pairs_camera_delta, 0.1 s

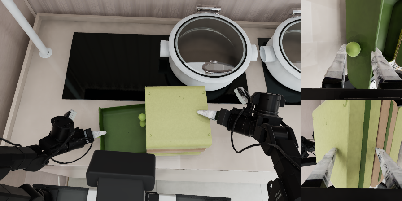R 177 44 717, -73 -19 66, 62 25 75, 72. L -190 123 828, 60 -10 79, 73 -33 -60, 40. Camera 885, 2 -37 -93

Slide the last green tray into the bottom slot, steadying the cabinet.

R: position x=+1 y=+4 z=+5 rotation rx=-1.4 ry=+0.5 rz=+0.1 | L: position x=+29 y=-11 z=+10 rotation rx=-1.1 ry=+1.3 rz=+3.7 grip=-40
